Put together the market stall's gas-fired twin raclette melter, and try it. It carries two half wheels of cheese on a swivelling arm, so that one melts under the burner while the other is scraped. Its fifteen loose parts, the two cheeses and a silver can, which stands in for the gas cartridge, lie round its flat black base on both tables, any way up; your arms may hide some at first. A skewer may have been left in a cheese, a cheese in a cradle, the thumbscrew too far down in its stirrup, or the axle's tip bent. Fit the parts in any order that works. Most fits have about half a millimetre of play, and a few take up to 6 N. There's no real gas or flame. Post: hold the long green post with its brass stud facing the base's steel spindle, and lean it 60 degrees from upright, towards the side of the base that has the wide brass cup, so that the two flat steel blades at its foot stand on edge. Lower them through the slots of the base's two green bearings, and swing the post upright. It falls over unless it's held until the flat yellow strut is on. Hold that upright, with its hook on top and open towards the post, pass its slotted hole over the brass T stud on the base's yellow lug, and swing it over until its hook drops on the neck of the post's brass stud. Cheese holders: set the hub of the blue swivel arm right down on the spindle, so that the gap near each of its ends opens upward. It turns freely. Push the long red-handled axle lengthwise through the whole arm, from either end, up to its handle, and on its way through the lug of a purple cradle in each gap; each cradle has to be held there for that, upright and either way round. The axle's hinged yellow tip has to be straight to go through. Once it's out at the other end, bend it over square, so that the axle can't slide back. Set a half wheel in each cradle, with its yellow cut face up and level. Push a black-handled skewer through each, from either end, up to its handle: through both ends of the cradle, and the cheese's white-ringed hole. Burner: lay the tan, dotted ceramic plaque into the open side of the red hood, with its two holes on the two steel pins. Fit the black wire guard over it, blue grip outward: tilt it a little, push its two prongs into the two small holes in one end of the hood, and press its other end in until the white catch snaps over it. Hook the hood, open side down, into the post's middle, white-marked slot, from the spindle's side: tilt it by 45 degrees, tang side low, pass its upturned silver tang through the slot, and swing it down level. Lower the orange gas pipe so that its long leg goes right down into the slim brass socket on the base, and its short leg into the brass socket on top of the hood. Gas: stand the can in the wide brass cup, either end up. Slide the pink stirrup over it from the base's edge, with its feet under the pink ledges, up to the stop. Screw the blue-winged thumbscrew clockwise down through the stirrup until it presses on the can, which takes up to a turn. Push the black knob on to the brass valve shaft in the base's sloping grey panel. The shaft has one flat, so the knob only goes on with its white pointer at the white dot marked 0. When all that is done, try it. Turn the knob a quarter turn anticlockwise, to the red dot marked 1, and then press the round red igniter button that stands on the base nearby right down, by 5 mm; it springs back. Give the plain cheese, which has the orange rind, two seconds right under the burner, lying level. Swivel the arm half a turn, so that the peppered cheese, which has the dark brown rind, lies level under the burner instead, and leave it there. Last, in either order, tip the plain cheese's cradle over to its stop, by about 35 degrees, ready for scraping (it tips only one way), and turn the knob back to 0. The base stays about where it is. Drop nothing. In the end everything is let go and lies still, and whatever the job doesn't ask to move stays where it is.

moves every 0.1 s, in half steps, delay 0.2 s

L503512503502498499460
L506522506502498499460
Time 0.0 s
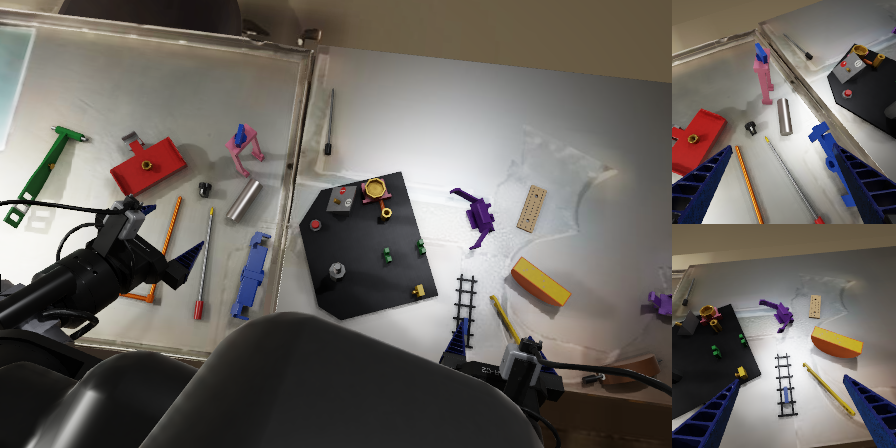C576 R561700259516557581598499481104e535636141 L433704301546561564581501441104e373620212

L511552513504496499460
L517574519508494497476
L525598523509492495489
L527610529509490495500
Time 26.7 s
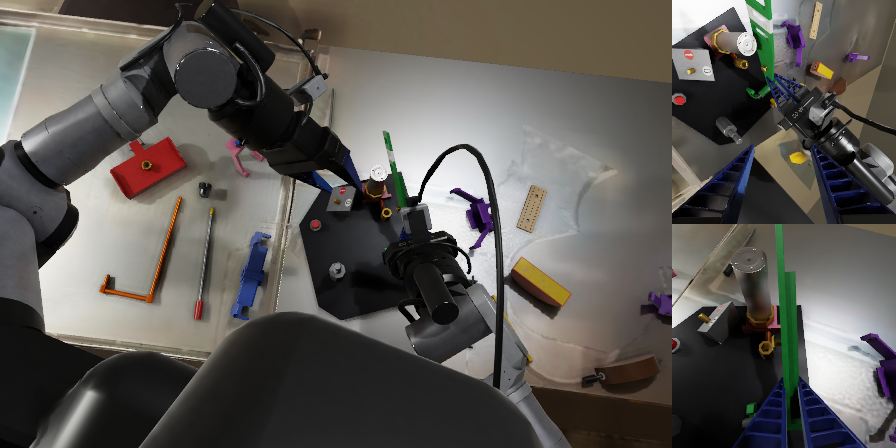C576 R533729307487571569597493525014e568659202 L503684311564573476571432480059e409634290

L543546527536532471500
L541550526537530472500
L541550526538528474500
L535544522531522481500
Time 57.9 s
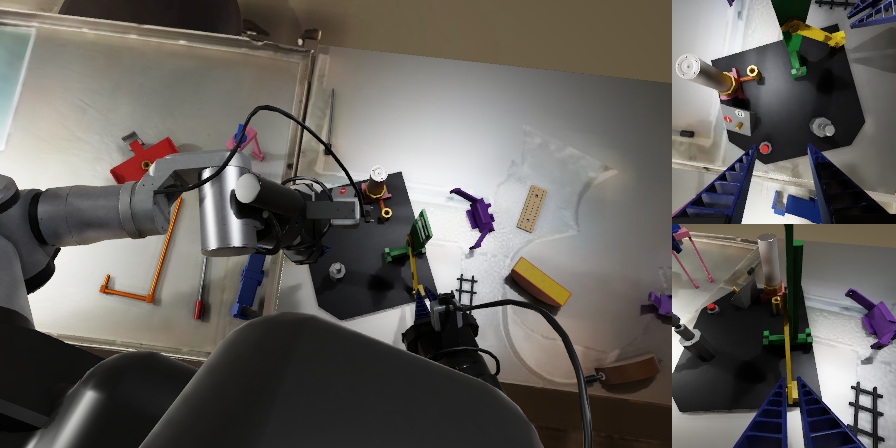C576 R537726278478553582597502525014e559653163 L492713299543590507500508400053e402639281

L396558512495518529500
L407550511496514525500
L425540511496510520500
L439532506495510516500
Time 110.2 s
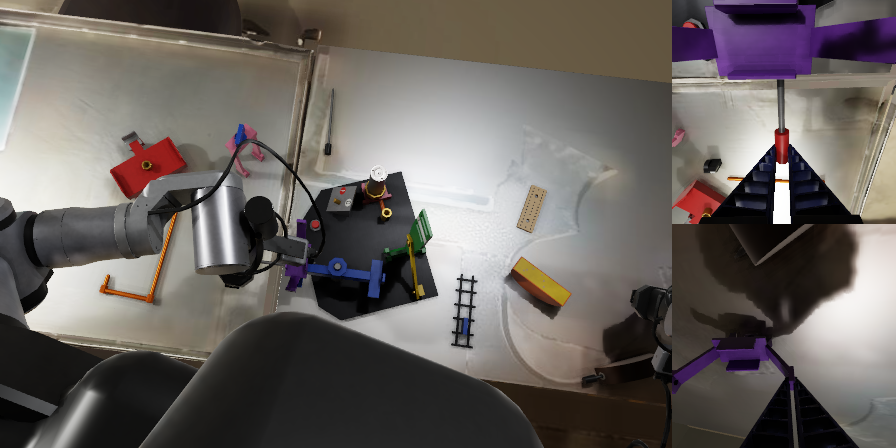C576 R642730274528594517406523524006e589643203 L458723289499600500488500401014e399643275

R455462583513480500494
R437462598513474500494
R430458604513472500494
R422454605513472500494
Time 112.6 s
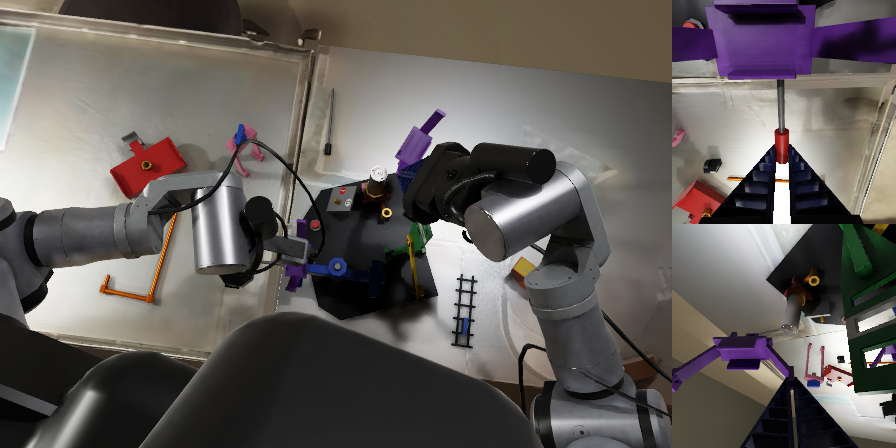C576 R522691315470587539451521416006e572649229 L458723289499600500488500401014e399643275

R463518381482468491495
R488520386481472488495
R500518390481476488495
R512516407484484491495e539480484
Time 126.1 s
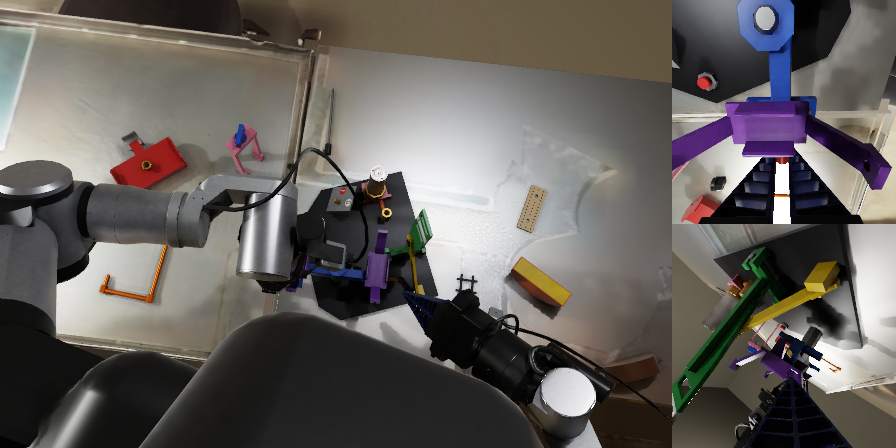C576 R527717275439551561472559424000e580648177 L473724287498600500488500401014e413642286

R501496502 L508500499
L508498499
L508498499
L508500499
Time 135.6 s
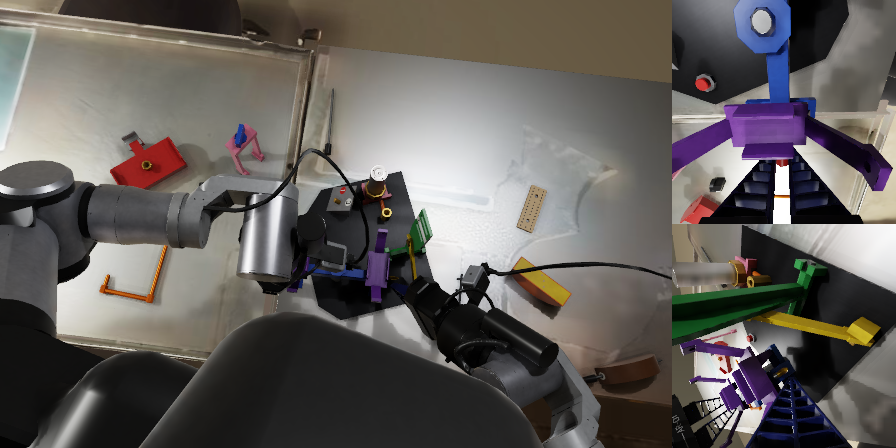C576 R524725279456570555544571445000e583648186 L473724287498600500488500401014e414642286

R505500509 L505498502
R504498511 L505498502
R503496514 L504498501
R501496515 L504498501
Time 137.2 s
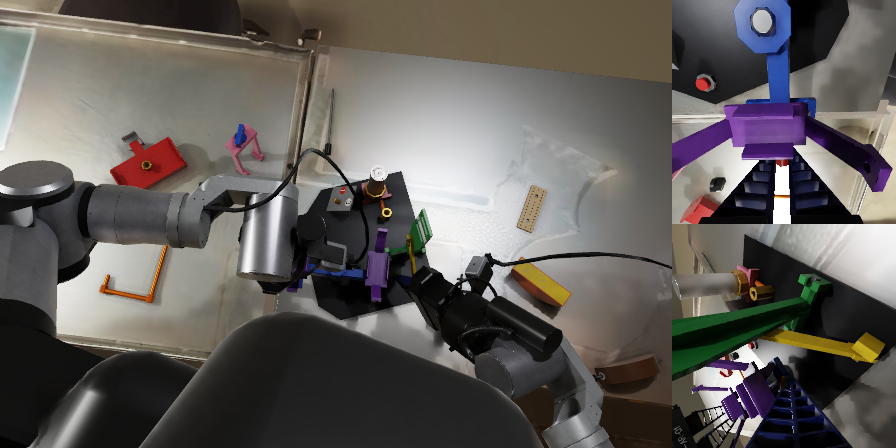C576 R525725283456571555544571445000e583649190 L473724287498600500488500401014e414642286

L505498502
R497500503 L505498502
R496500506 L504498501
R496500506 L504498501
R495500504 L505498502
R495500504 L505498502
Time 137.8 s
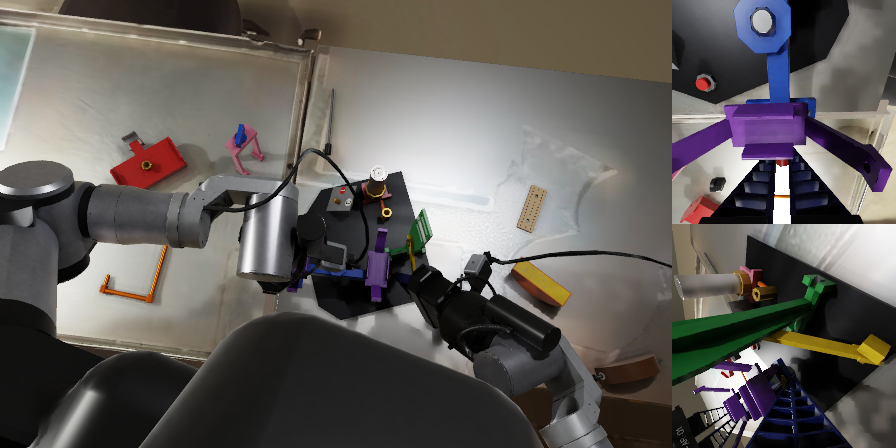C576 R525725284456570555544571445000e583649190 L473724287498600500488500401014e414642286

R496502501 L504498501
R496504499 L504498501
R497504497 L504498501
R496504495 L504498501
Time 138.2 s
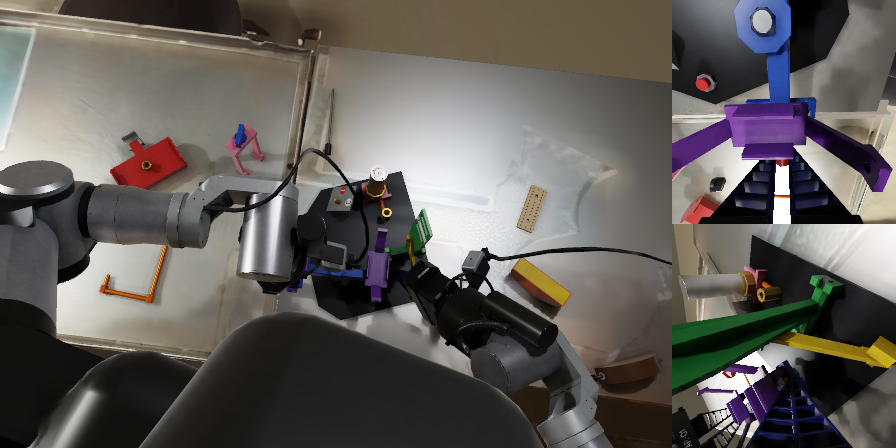C576 R524724286456570556544571445000e583650191 L473724287498600500488500401014e414642286

R496504495 L504498501
R502504493 L504498501
R508504493 L504498501
R513504494 L504498501
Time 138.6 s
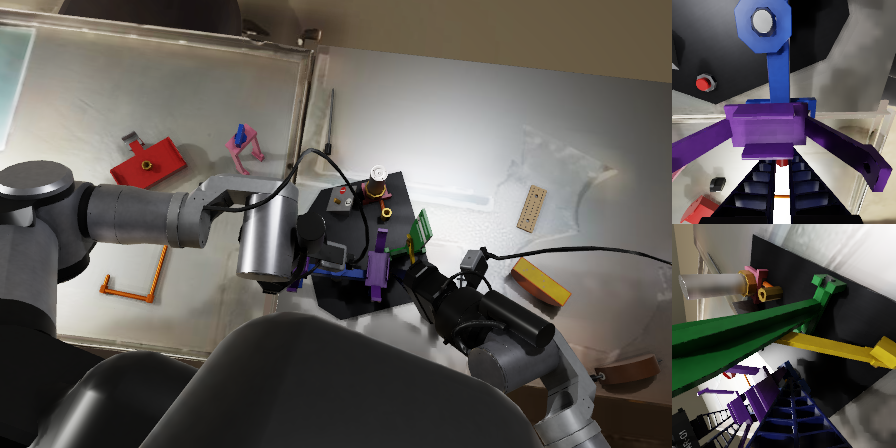C576 R523725286456570556544571445000e582650191 L473724287498600500488500401014e414642286

R514506493 L504498501
R512508492 L504498501
R509504490 L504498501
R509500489 L504498501
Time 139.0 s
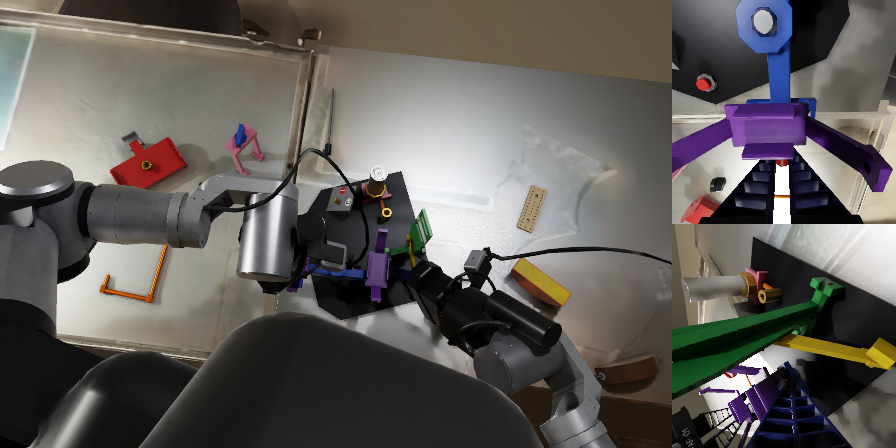C576 R525724286455570556543572445000e583649191 L473724287498600500488500401014e414642286

R508498487 L504498501
R509498489 L504498501
R509498489 L504498501
R508498487 L504498501
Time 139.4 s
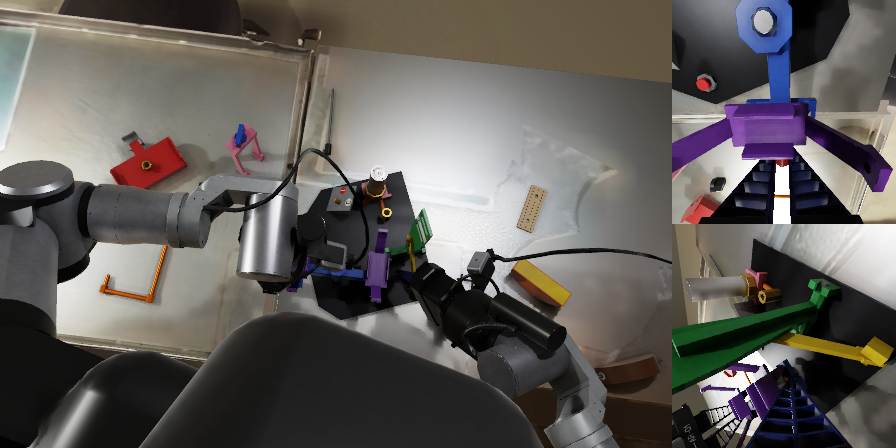C576 R526723285455570556544572446000e584648190 L473724287498600500488500401014e414642286

R510498486 L504498501
R509500489 L504498501
R506504492 L504498501
R504506492 L504498501
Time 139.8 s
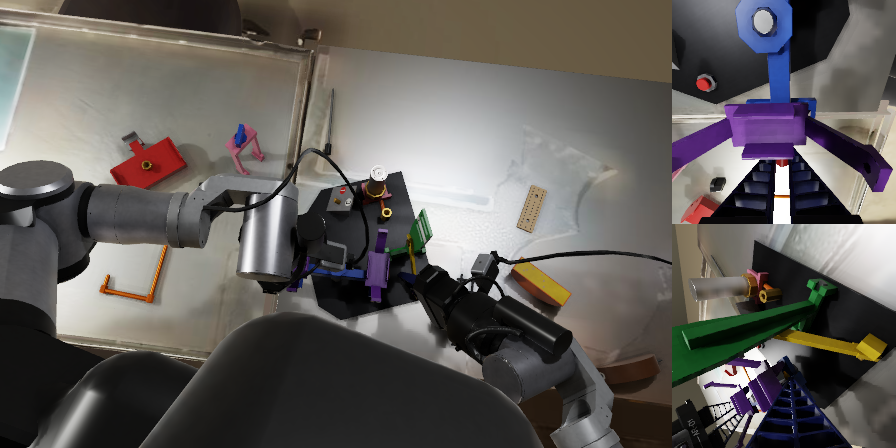C576 R527721284455570556544572446000e585647189 L473724287498600500488500401014e414642286

R504506492 L504498501
R504506492 L504498501
R504506492 L504498501
R504506492 L504498501
R502504495 L504498501
L504498501
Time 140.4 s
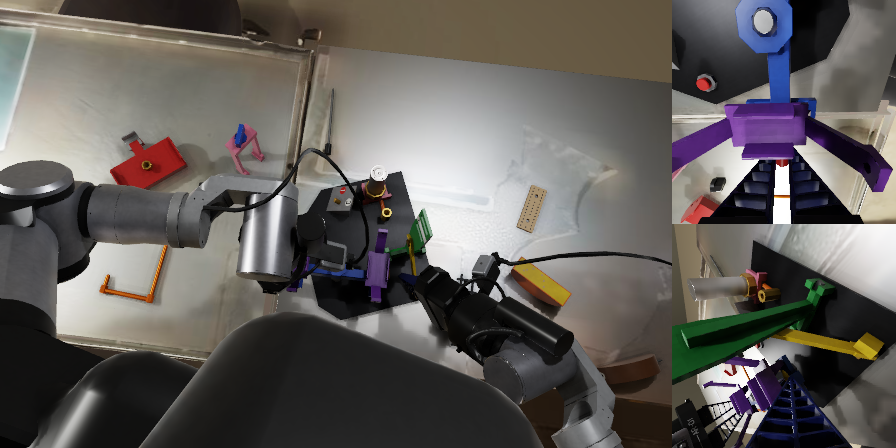C576 R527722283455570556544572445000e586647189 L473724287498600500488500401014e414642286

L504498501
L504498501
R500500500500500500540 L504498501501500497514
R500500500500500500540 L504498501501500497509
R500500500500500500534 L501500497500500500506
R500500500500500500515 L494502496
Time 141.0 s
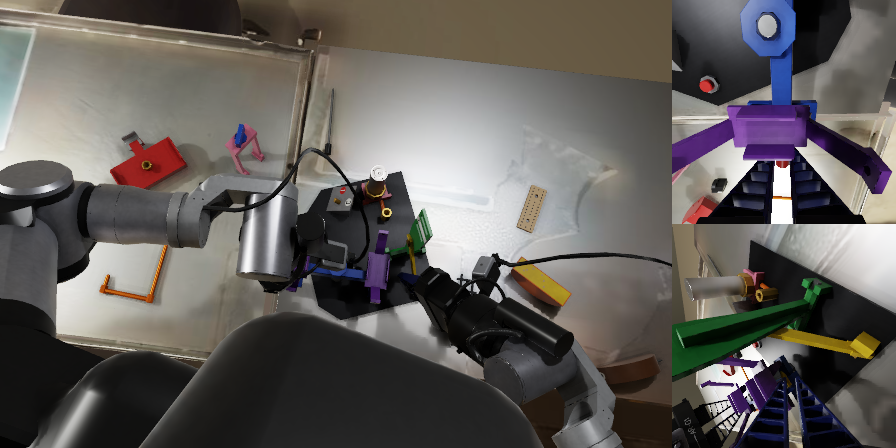C576 R527722282456570555544571445021e586646189 L474724288500600501488501401020e414642286

L494502496
L492502496
L492502496
L494502496
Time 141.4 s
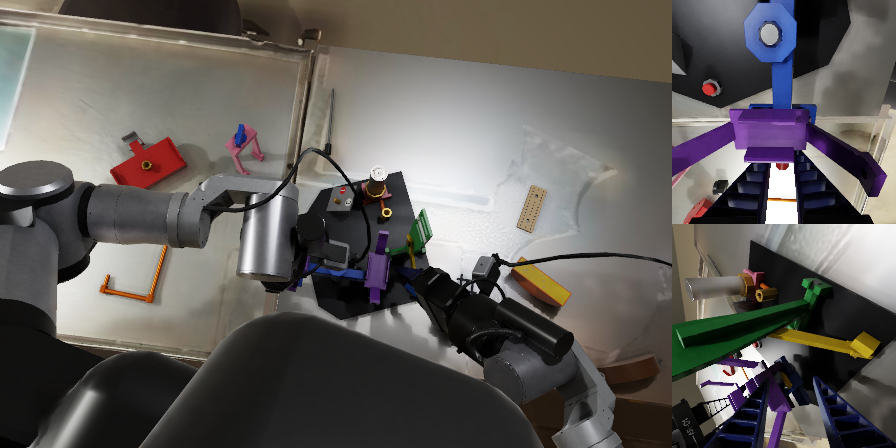C576 R527722282456570555544571445046e586646189 L475723288500600501488501401023e414642286

R508490493 L494488496
R514480485 L492476496
R531476491489510499500 L496458499
R545478501477518502500 L495448498
R568478519470528498500 L497458499
R585480526461536497500 L495472498e502470523
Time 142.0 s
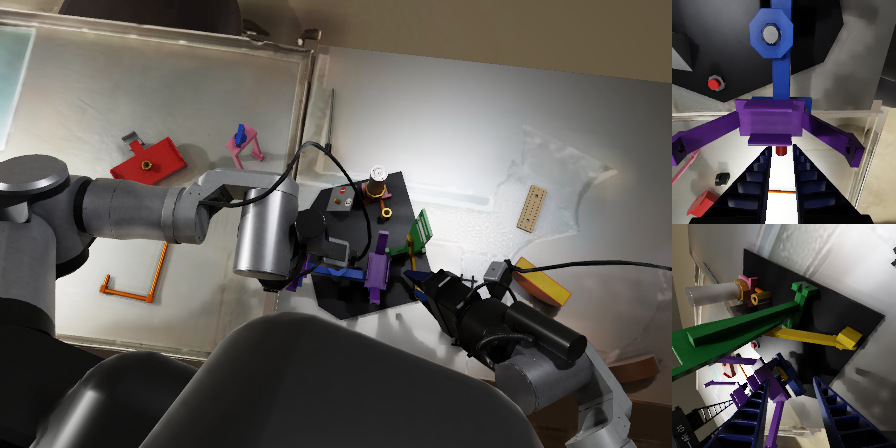C576 R532719280458574553540567438046e588643188 L474717287500600501489501401023e413640288

R590482528460538495500 L493488498e501470521
R596490526461542492500 L494498500
R592496521463544492500e502496556 L492502494
R591500517465546491500 L492502496
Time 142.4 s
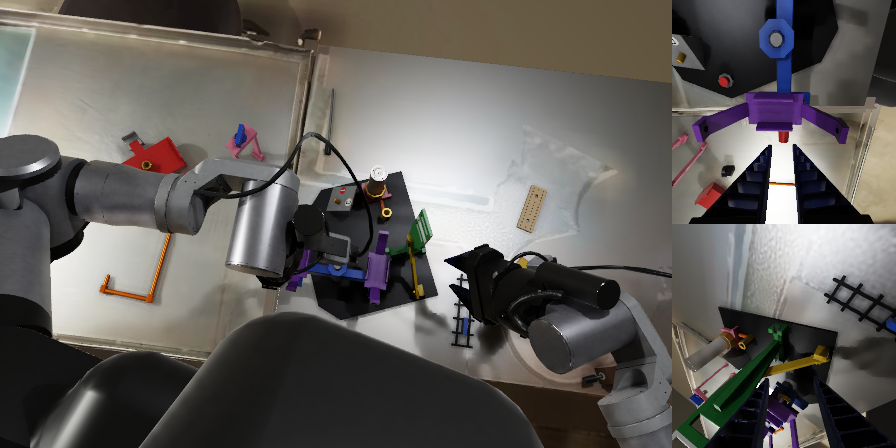C576 R550716283473589538521543412046e592641197 L475712288500600501488501401023e413635291

R587506514468546488500 L492500496
R586510510469546483500 L492500496e502482512
R577516501471548483500 L492502496e503480514
R573522498472548480500 L493502498
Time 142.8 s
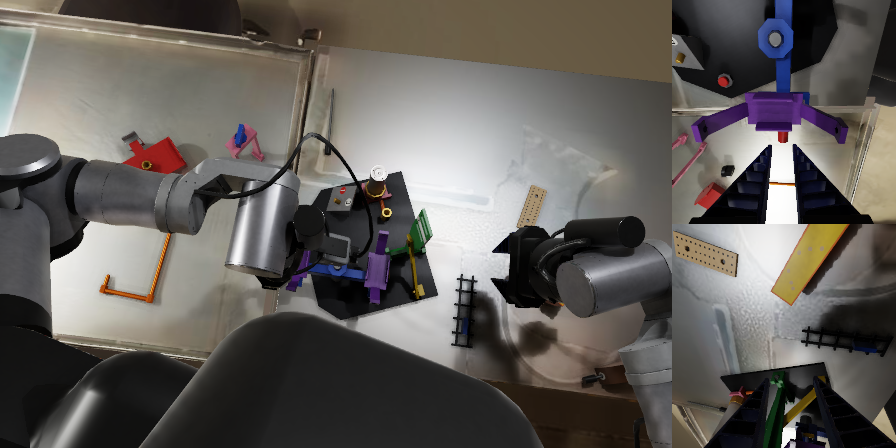C576 R567716286488597522494521402046e592639208 L475712288500600501488501401023e414635291

R565530492474548479500 L492502496
R560532490475546477500 L492500496
R545532484480538479500 L492502496
R534530488485532482500 L492502496
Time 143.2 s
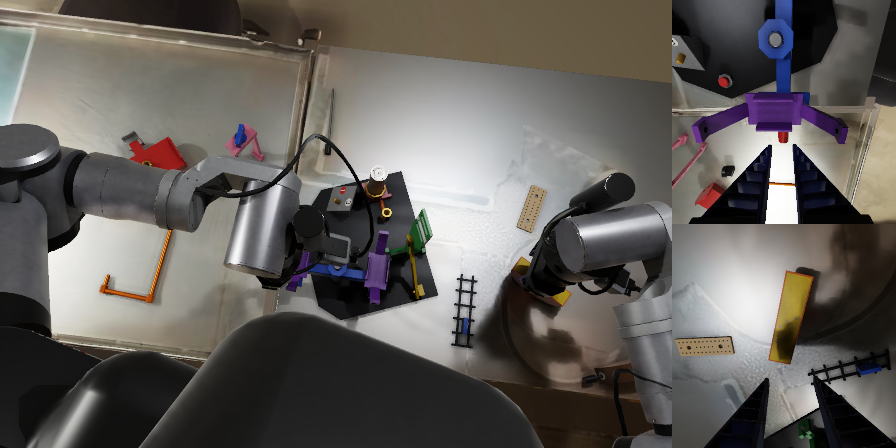C576 R585722284510600499456503410046e588639220 L475712288500600501488501401023e414633293

R519522489489520487500 L492502496e503488508
R511512494495512491500 L492502496e503486509
R506506498499506496500 L491500499
L492500496
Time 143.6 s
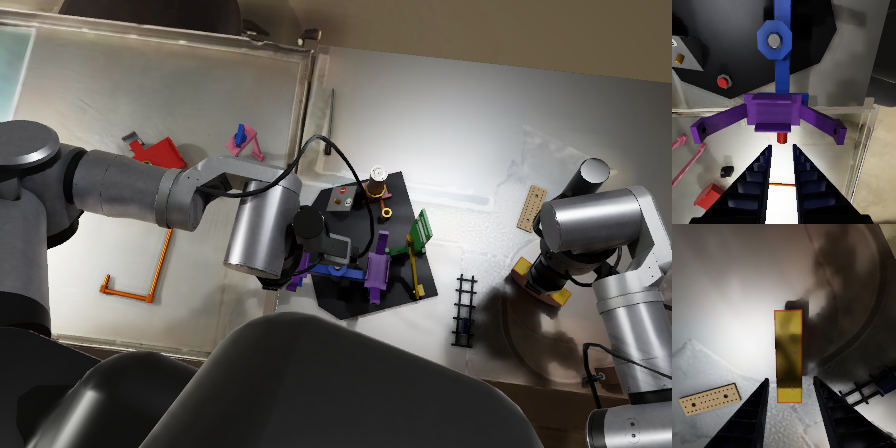C576 R591727282520597486439502421046e584640227 L475712287501600501488501401023e414632293

L492502496
L492502496
L492502496
L492502496
L492502496
L492500496
L495500498
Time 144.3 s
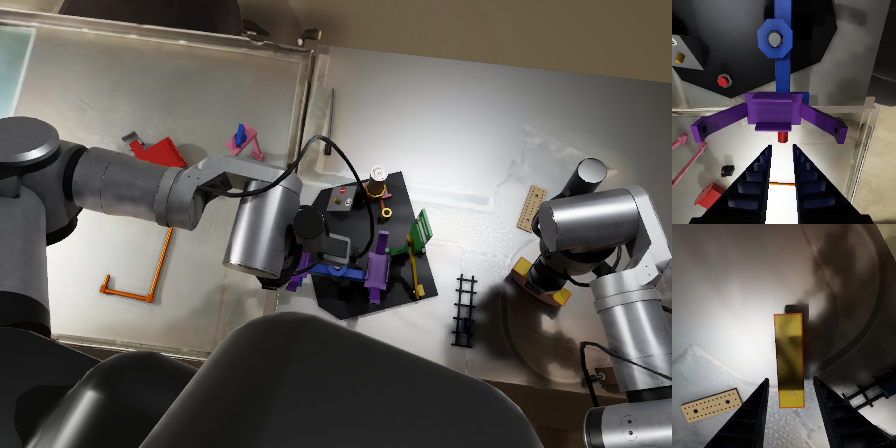C576 R592727282521597486437502422046e583640228 L475712287500600501488501401023e414631294

hold
hold
R501510497
R503520497498500501500
R507528491
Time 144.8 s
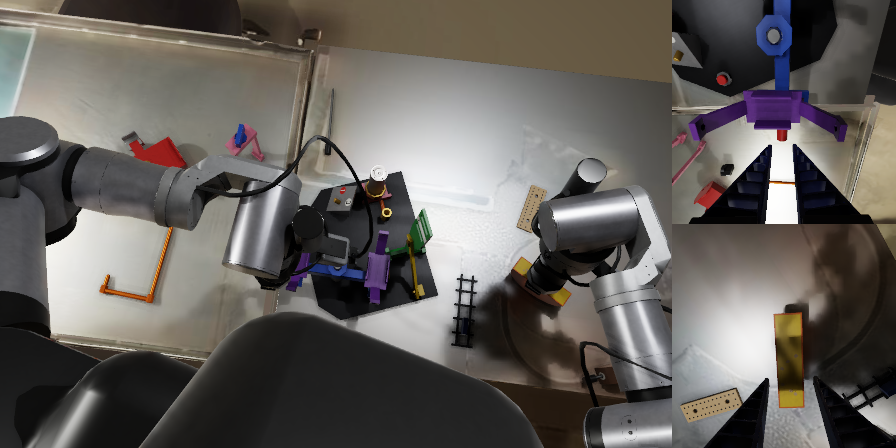C576 R592728282521597486437502422046e583640228 L474712287500600501488501401023e414631294

R510532492
R510532492497500499500
R507532491
R507524496
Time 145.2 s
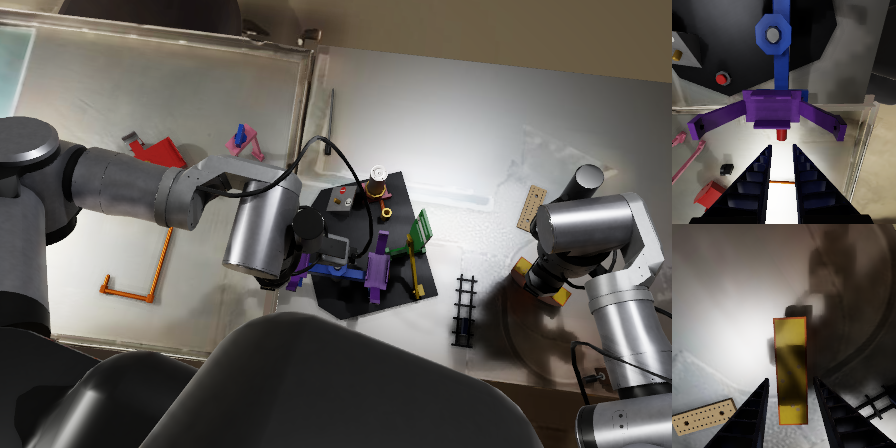C576 R593734281520597485438501422046e582642229 L474712287499600501488501401023e414631294

R504518494
R503510497
R501504497
hold
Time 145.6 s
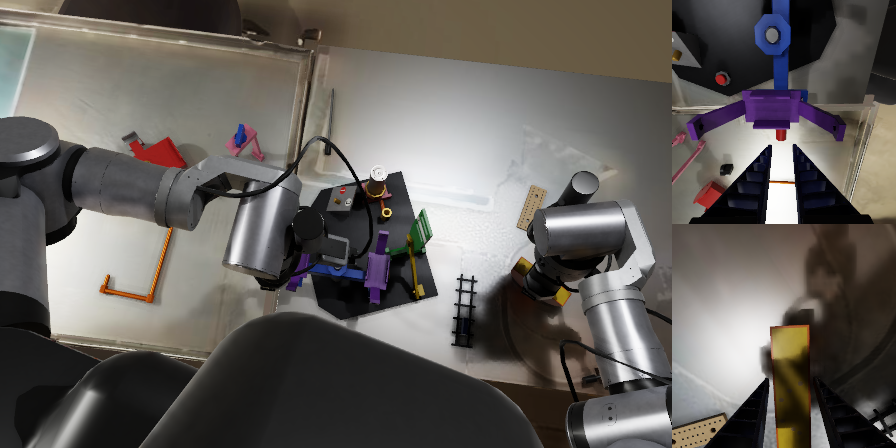C576 R594738280520597484438501422046e580643230 L474712287499600501488501401023e414631294

hold
hold
R502500499500500500460
R502500499500500500460
R502500499500502500469
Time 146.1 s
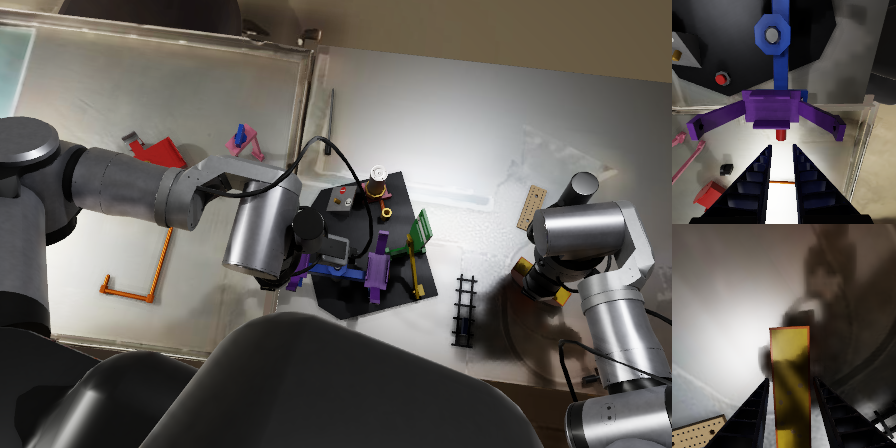C576 R594738280521597484438501422038e580643230 L474712287499600501488501401023e414631294

R502500499500502500470
R502500499500500500470
R500500500500500500470
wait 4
R500486500 L494496506502502493500
R500470500 L489494512504502486500
R503468501 L474486528507500470500
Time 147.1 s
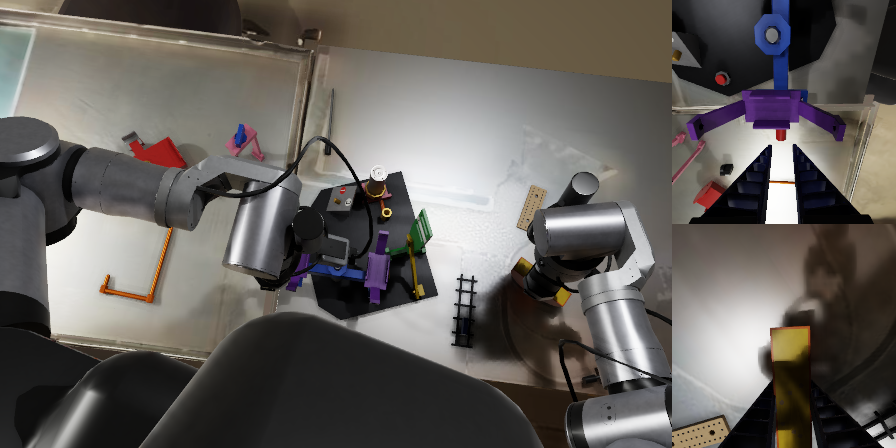C576 R594738280521597484438500422030e580643229 L474712287500600501488501401023e412630293

R501472502 L466478535508500457500
R500484500 L459478533509498465500
R501494502 L469482526507498472500
L473482526507498472500
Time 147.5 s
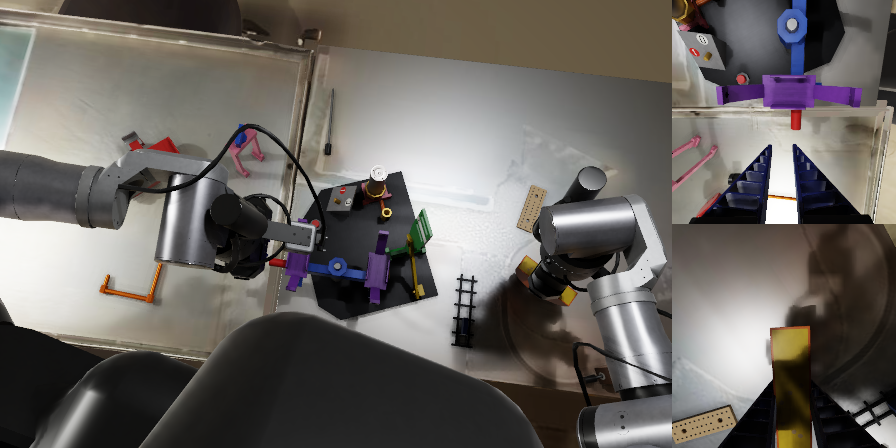C576 R594733280521597484438500422030e582641228 L468709293523597505489508401023e393620287

L470484529508496474500
L466482531509492476500
L462482536511490477500
L455484541512488479500
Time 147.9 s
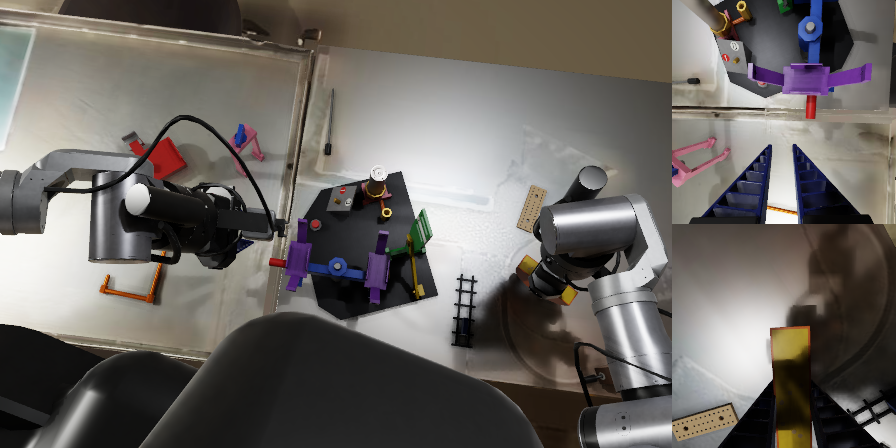C576 R594732280521597484438501422030e582641228 L463705297543590511493515401023e380608278

L454484539512488479500
L454484539514484485500
L452484540516480490500
L454482539518482490500
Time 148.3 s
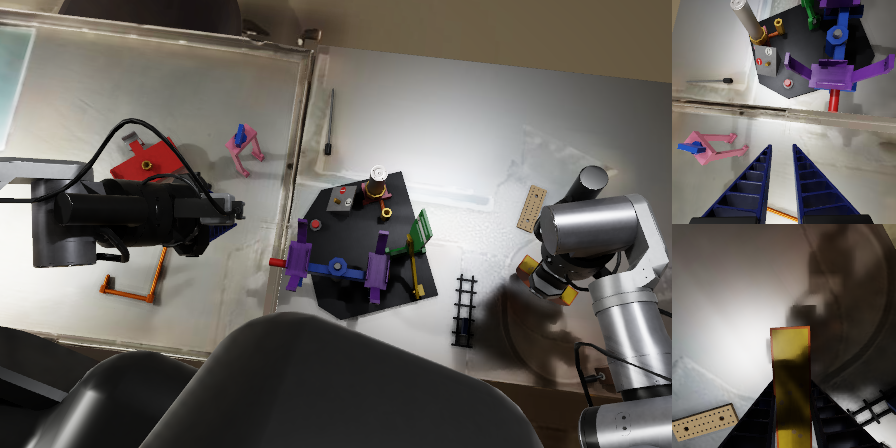C576 R594732280521597484437500422030e583641228 L456701304556580522505523403023e374598270

L455482537516482490500
L446478546522476497500
L438472553532470500500
L450474540528474501500e484554400
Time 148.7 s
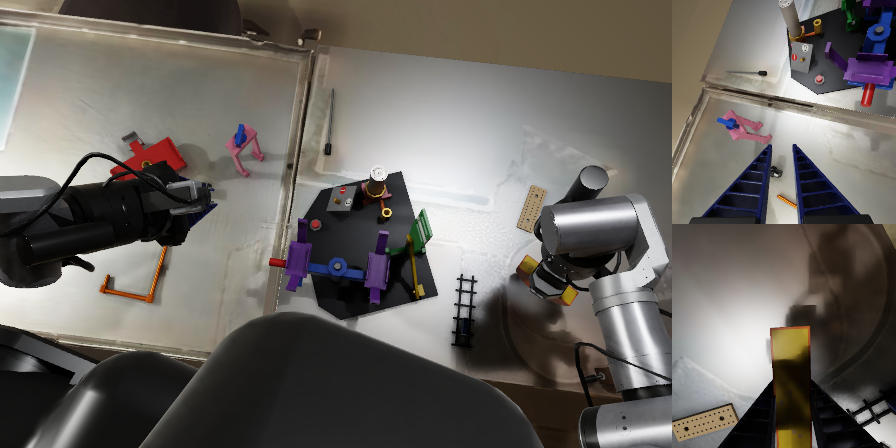C576 R594732280521597484437500422030e583641228 L447697312557571540521535409023e369599258

L460480533522480503500
L477484525516488503500
L486490513511494502500
L494494508506498500500
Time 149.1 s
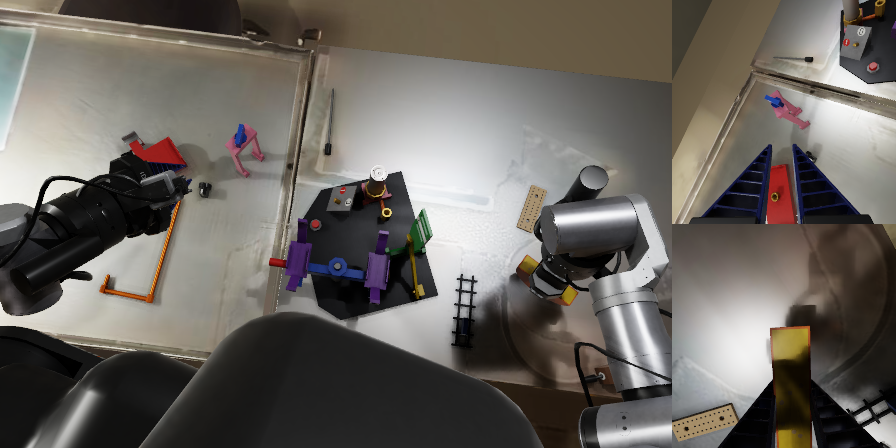C576 R594732280521597484437501422030e583641228 L438693320548563561535550421023e366608241

L499498503
L499498504
L499498504
L499498504
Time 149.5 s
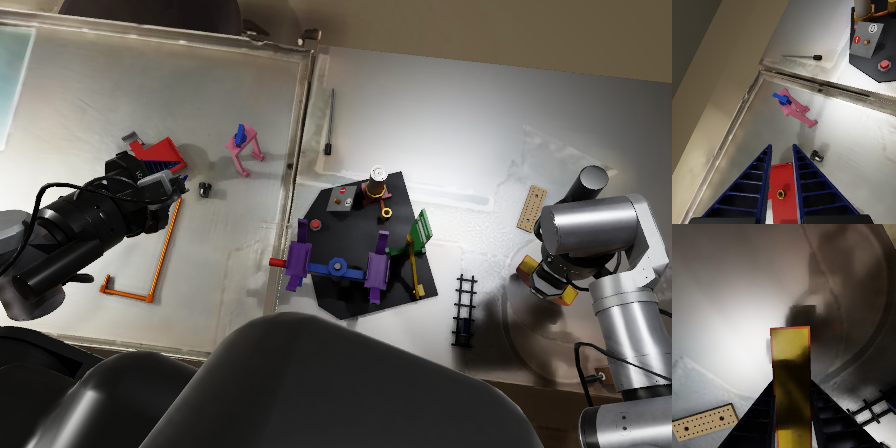C576 R594732280521597484437501422030e583641228 L437692321547561564537553424023e366610237

L499498503
L499498503
L499498503
L499498504
L499498504
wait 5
R495496510502498499490e499498504
R480480539507488502490e501490515
R460456579514472504490e501478527
R437430613521458505490e501466540
R413408629525448506490e502454548
R391390633527438504490e502442554
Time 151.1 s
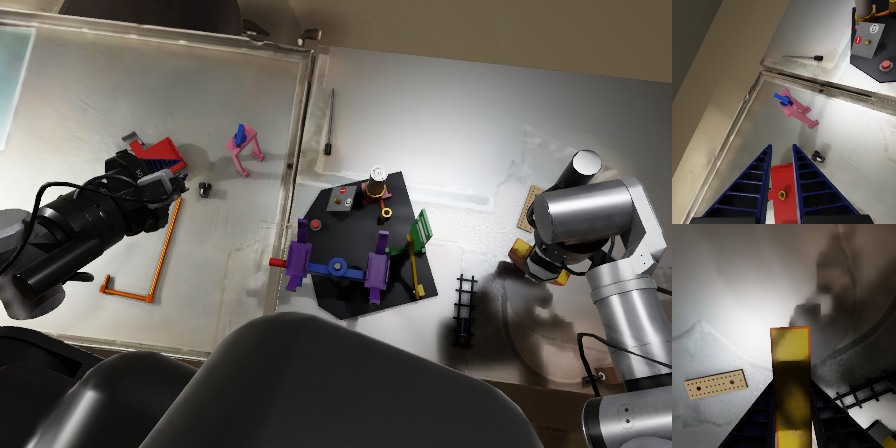C576 R588726291520598494449505414030e583638232 L437692321547560565537553424023e366610238

R371376623528428501490e499430558
R356366603527422499490e496420556
R347366572524418496490e493410553
R344374537521414493490e489402548
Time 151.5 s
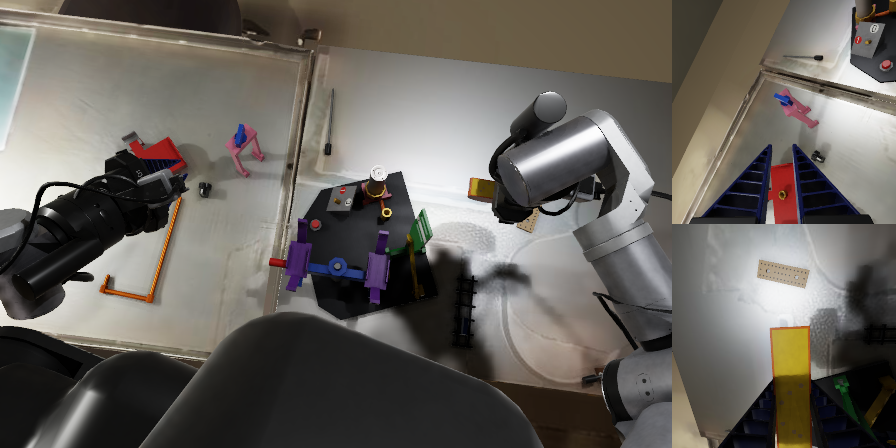C576 R563702317513597520494521403030e583625243 L437692321547560565537553424023e366610238

R352388500515414488490e485396541
R369404469509418484490e480394534
R393424446506422481490e477394525
R420444426503428478490e477394512
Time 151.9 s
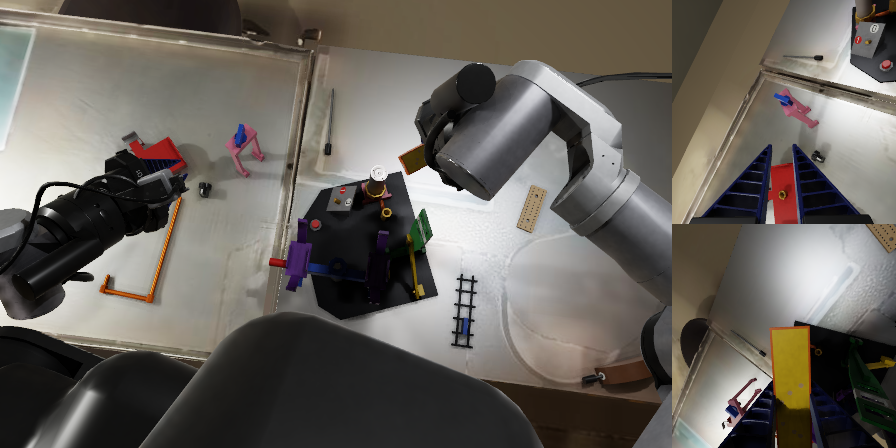C576 R531677322499593536553531421030e580604252 L437692321547560565537553424023e366610238

R447460415498436475490e476398504
R469472411495442474490e473406496
R490482415494452477490e475414490
R504490420493460479490e478424484
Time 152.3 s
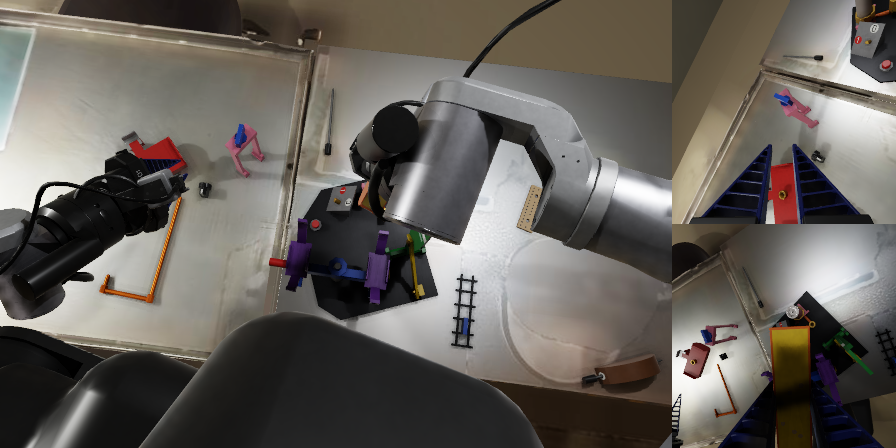C576 R515666305495594534589520458030e576583255 L437692321547560565537553424023e366610238

R514492432493468481490e480436484
R517494445492478484490e482450485
R514496461494484487490e485464488
R510498480498490494490e493480492
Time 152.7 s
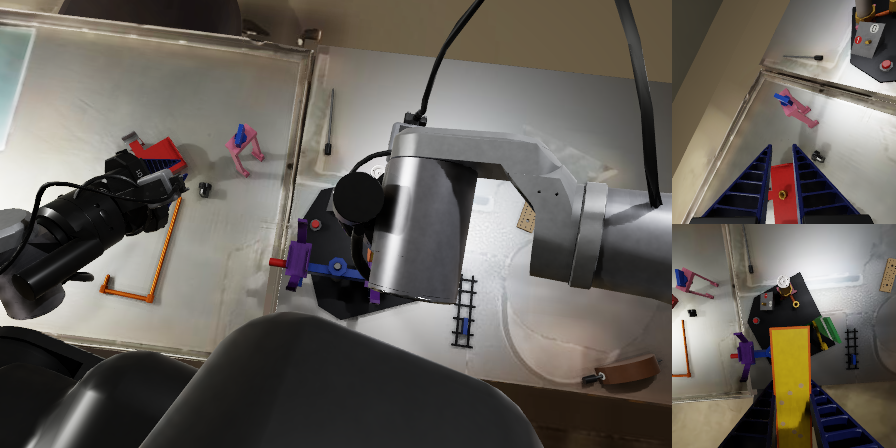C576 R515664291499596528598506482030e572569252 L437692322547560565537553424023e366610238

R504500492e499492496
hold
hold
hold
